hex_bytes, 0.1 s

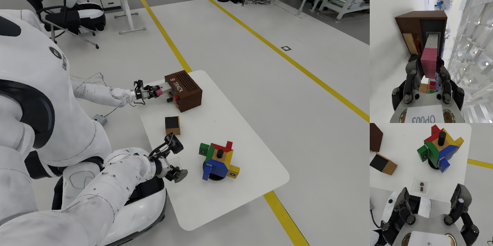R -29 648 308, 62 67 42, 57 -1 -82, 110. L -171 768 878, 91 9 40, 8 -100 5, 28. Camera 865, 0 78 62, 100 0 0

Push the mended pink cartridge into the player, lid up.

80080080080080080014E806808826800800800E5A
